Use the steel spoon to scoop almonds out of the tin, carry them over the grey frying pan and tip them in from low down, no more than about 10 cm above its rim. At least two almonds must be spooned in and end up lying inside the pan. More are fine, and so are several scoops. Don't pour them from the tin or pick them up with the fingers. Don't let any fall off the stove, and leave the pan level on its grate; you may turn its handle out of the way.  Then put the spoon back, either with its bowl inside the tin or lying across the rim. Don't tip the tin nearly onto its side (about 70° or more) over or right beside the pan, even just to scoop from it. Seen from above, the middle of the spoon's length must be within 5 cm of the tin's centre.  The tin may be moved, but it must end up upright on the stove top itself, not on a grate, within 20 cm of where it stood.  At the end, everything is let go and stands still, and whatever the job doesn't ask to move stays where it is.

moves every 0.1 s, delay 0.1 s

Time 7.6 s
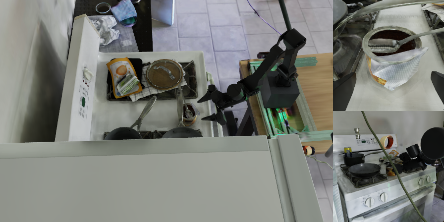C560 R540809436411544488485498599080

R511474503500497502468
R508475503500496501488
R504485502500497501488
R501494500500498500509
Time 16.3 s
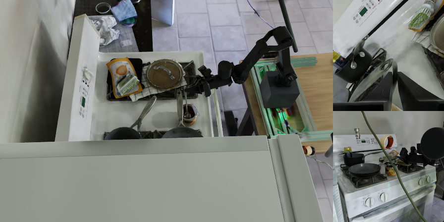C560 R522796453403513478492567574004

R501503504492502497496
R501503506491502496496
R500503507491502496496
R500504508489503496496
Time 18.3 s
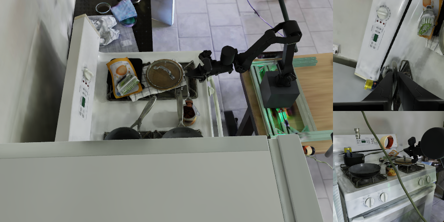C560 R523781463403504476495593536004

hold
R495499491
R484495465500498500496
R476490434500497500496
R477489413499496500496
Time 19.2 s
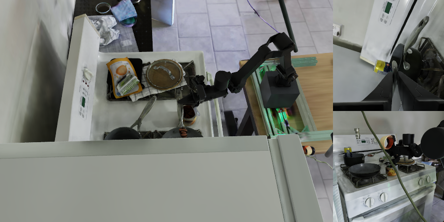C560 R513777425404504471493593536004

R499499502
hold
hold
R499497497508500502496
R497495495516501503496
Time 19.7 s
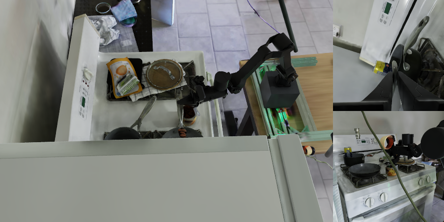C560 R513777425404504472493593537004

R497493492521501504496
R497493491521502504496
R497493490520501504496
R497494489520501503496
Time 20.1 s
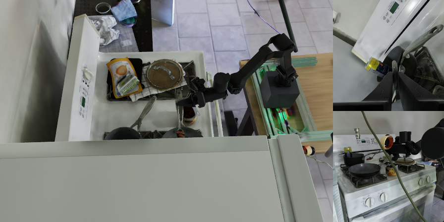C560 R512775422404507474489579560004

R498494489519501503496
R499496488518501502496
R498496488517500502496
R498496488517499503496
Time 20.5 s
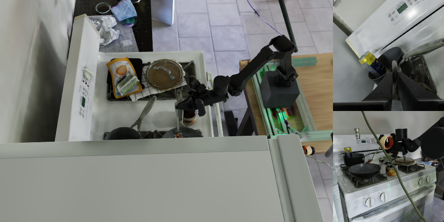C560 R511774417404510476487560579004

R498496488516498503496
R498498490515498502496
R499499494509499501496
R501491500504500501496
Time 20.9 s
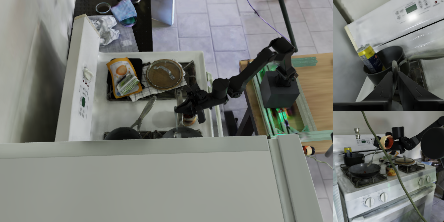C560 R510773413404513475482541590004

R503482503
R504477505
R504476505501500500496
R502486502
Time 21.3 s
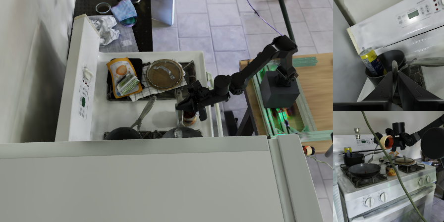C560 R511767414404513476483540590004

R501494501
hold
hold
hold
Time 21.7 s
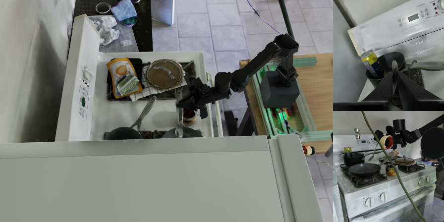C560 R511764415404513476483540590004

hold
R500501505499500500496
R499504522496500499496
R500507543493500499496
R504511559490501498496
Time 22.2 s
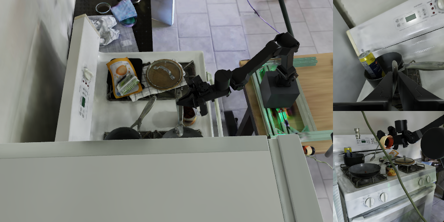C560 R512765420404513475483542589004

R510513566488501498496
R517515564488500498496
R521515557489500498496
R521511544491500499496
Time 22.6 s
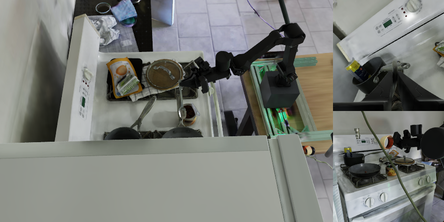C560 R516770446404512475486557581004

R515507527494500499496
R507503511
R501501502
hold
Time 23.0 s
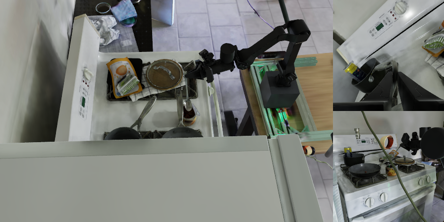C560 R521772455404511475487563577004

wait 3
R500505500
R500511500
R500514500
R500514500500501499496
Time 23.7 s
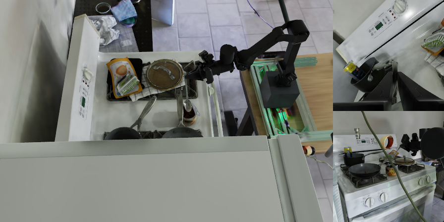C560 R521775455404511475487563576004

R500514500
R500515500
R500514500500501499496
R500514500
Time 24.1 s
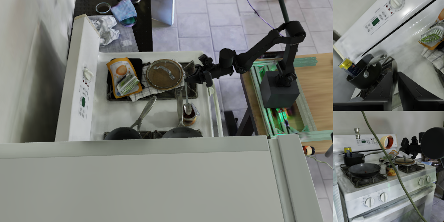C560 R521781455404512475488563577004

R500514500499501499496
R500514500
R500514500499501499496
R500514500498501498496
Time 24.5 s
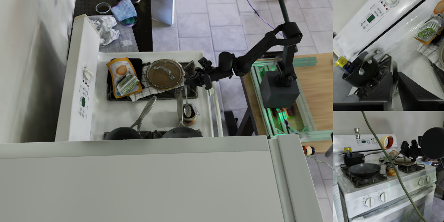C560 R522785455404513476489564576004

R501515499
R501514499497501499496
R500514499497501499496
R500514498497501499496
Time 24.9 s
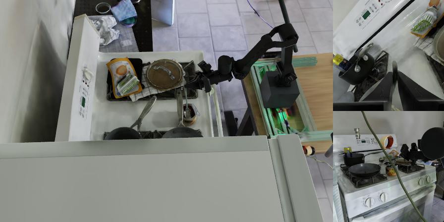C560 R522791455404514476491567574004

R501514498496501498496
R501514498496502498496
R501508499497501499520
R500503499499500500520
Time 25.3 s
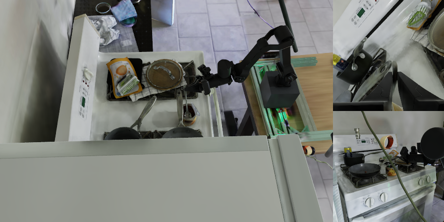C560 R522796454404514478494571571005

R500501501500500500518
hold
hold
hold
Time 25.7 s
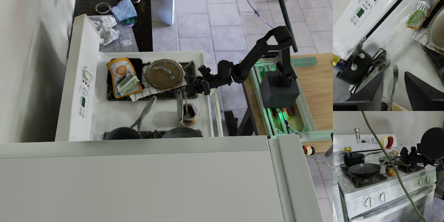C560 R522796454404514478494571570024

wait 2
R506499501500500500506
R511499503500500500506
R514499504500500499511
R514498503500500500507
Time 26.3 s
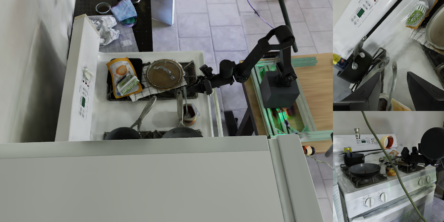C560 R525796454404514478494571570030

R515489502502499493521
R517479500503497486516
R516472496505496484512
R515471493507494486500
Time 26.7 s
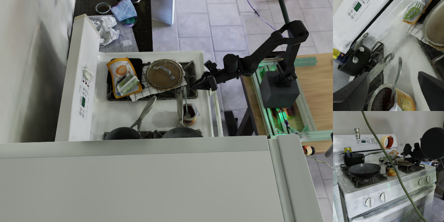C560 R531791455407527476501569572055

R510469490511492491500
R506471487514491495500
R503473486515490498521
R502474485515490499521
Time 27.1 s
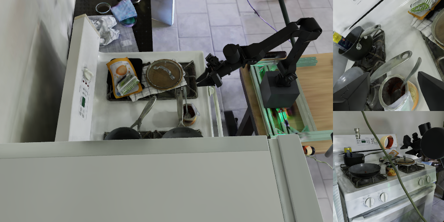C560 R535778450414543471499555583065

R502475485515490499515
R502474485515489499500
R502475485514489500500
R501476486515490500500
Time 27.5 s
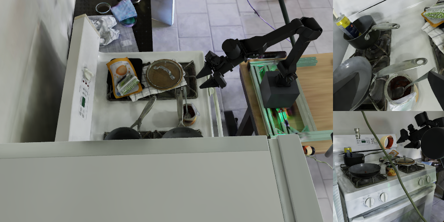C560 R535769445419549468488540591078

R501486491509494500500
R500495497503498500500
hold
hold
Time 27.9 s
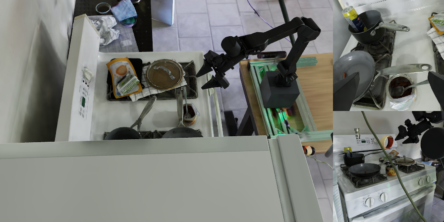C560 R535764442422553467481530593078

hold
hold
hold
hold
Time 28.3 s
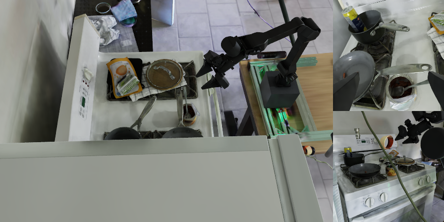C560 R535764442422553467481530593078

hold
hold
hold
hold
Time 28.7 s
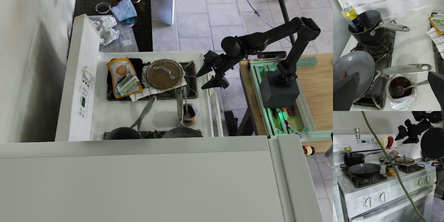C560 R535764442422553467481530593078

hold
hold
hold
hold
